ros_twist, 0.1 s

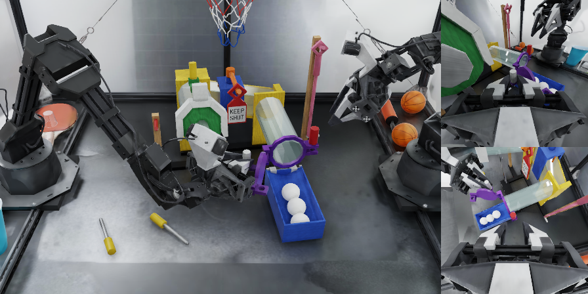R 5 -223 206, 16 62 -77, 97 -25 0, 40. L -59 -35 134, 74 -65 -17, -66 -75 -2, 17. Camera -830 7 729, 81 1 -59, 1 -100 0

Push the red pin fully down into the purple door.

right_twist: {linear: {x: -0.003, y: 0.020, z: -0.022}, angular: {x: 0.06, y: 0.03, z: 0.03}}
right_gripper: {position: 0.040}
left_twist: {linear: {x: 0.000, y: 0.000, z: 0.000}, angular: {x: 0.00, y: 0.00, z: 0.00}}
left_gripper: {position: 0.000}
